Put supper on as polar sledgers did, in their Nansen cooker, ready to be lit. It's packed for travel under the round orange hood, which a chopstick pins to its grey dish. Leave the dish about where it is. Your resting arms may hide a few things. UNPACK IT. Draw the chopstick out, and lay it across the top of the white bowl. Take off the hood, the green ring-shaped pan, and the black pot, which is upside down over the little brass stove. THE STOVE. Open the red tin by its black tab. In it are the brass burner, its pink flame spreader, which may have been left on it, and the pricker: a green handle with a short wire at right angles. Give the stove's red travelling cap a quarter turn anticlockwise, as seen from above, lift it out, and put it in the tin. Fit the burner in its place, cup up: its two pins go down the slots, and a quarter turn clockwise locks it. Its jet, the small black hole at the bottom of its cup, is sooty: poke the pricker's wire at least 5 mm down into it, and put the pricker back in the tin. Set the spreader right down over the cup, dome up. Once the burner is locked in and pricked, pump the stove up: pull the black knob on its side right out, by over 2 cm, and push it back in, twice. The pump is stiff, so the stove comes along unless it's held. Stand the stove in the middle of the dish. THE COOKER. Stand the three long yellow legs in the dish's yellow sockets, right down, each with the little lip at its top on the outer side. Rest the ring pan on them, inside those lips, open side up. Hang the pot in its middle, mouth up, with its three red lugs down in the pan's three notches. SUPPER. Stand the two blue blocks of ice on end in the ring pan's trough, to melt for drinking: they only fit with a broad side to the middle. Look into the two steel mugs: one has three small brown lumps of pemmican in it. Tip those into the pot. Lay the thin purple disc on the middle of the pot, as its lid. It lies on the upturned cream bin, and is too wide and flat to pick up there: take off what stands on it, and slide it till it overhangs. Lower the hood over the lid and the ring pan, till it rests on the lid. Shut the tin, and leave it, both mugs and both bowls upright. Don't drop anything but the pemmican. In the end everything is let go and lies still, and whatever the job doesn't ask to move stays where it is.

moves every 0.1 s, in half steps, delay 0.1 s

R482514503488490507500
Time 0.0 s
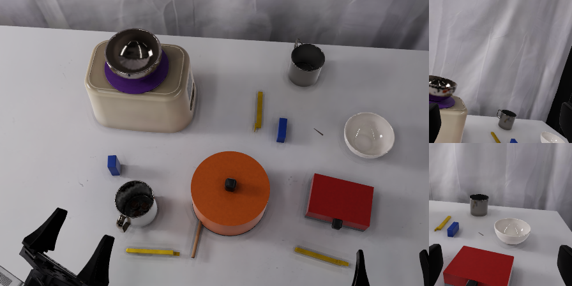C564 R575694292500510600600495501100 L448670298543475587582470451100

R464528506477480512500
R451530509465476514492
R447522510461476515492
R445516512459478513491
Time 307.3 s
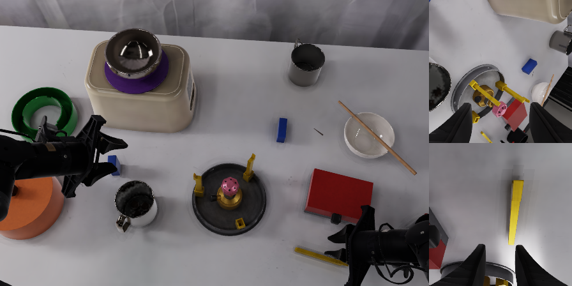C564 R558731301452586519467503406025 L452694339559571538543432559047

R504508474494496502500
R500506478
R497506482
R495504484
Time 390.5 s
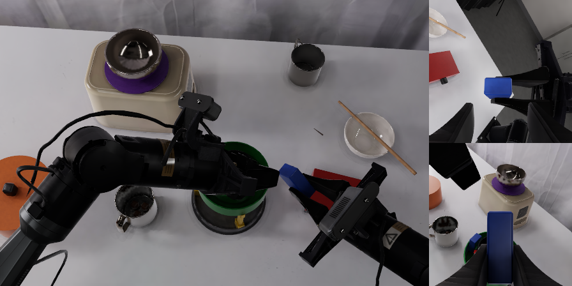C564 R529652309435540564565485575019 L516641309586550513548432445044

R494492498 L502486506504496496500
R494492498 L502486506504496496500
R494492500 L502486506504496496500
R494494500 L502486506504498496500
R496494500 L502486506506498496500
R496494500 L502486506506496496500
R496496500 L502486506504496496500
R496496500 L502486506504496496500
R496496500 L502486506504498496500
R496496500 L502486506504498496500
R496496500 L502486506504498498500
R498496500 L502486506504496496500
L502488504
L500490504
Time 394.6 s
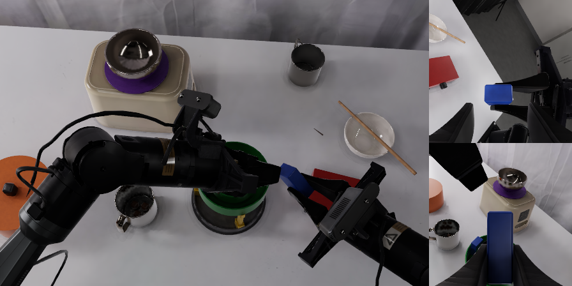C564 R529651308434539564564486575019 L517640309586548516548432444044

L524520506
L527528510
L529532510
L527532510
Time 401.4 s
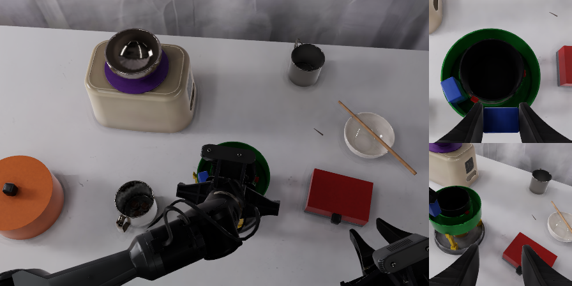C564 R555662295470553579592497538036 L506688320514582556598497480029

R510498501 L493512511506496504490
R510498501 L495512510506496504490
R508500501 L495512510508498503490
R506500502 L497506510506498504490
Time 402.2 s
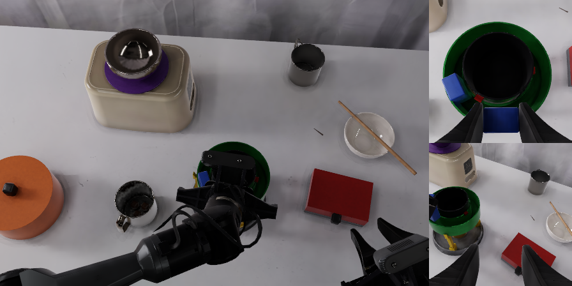C564 R555662295470553580593496537036 L506692321512581557598499481029

R506500502 L497492508
R504500500 L497492508
L497492510
L497492510
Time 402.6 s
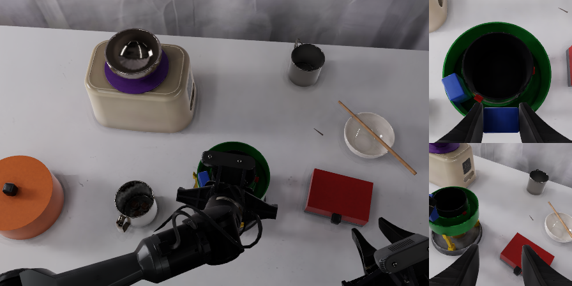C564 R555662295471553580593496537036 L506691321512581557598499481029

R504500500 L497494508
R506500502 L496494506
R506500502 L496494506
R506500502 L496496506
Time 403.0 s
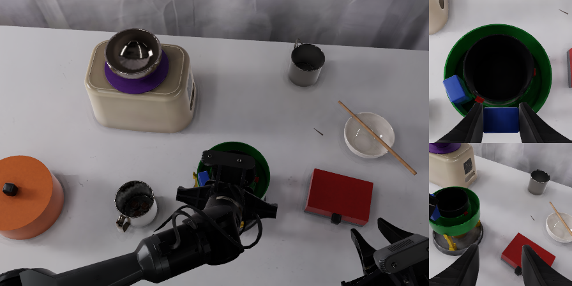C564 R555662295470552580593496537036 L506691321511581558598499481029

R506500500 L498496506
R506500500 L496494506
R506500502 L496494506
R504502502 L498494506
R504500502 L498494506
L498494506
L496494506
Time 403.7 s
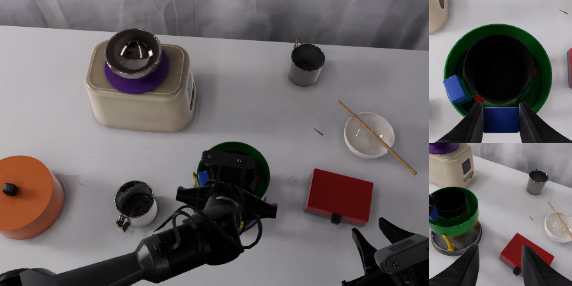C564 R556662295471552580593496537036 L506691321511581558598500481029

L496494506
L498496506
L498496504
L498496504
L498496504
L498496504
L498496504
L498496504
L498498502
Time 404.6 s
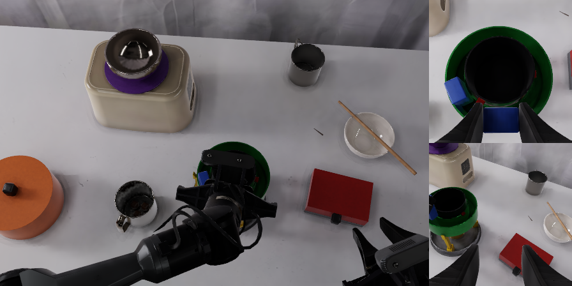C564 R556662295471552580593495536036 L506691321511580559598500481029

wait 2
L500504500
L498510500
L498514500
L498516500
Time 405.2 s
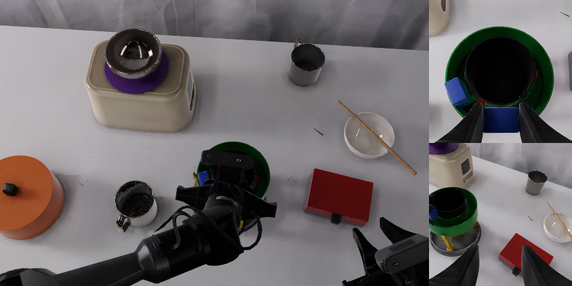C564 R556662295471552580593495536036 L505692322511580559598500482029

L500514500
L500510500
L500504500
hold
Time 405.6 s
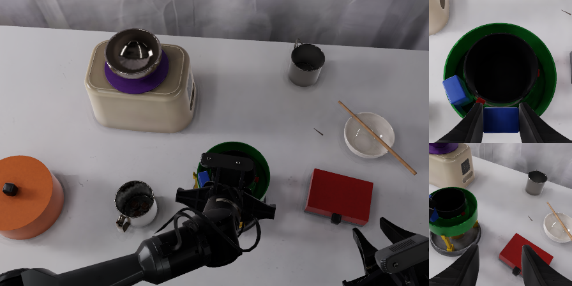C564 R556662295471552580593495536036 L505694322511580559598500482029

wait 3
L500506498
L500512498
L500514498
L502514500
L502516500
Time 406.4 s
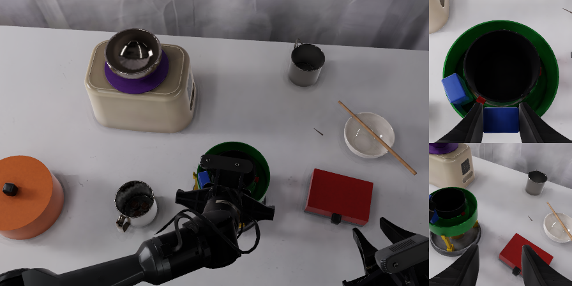C564 R556662295471552580593495536036 L505695321511580559598500482029

L502518500
L502516500
L502516500
L502518500
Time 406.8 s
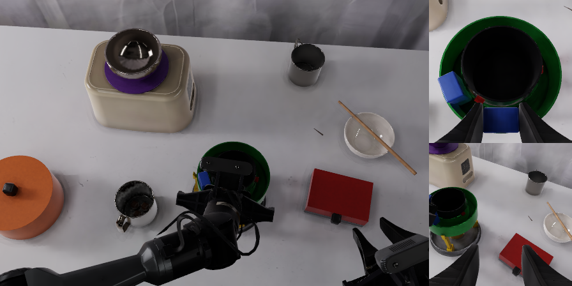C564 R556662295471552580593495536036 L505698321511580559598500482029

L500520500
L502514500
L502508500
hold
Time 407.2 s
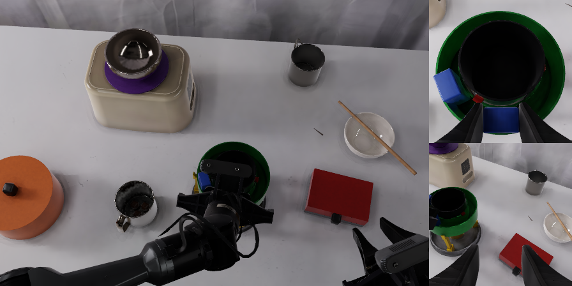C564 R556662295471552580593495536036 L505700321511580559598500482029

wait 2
L500510500
L500518500
L500524500
L500526500
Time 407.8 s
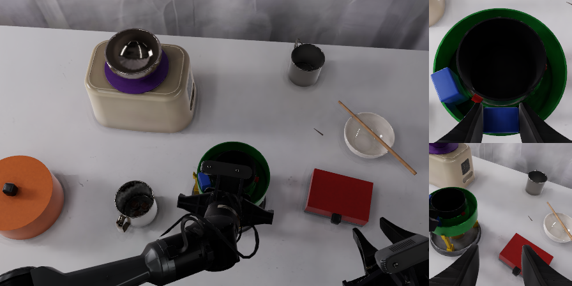C564 R556662295471552580593495536036 L505702321511580559598500482029

L500518500
L500508500
hold
hold
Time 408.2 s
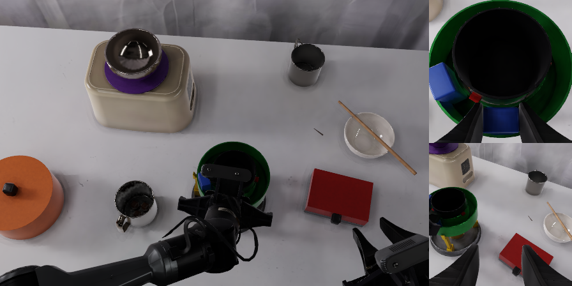C564 R556662295471552580593495536036 L505704321511580559598500482029

L500500500500500500514
L500500500500500500512
L500500500500500500509
hold
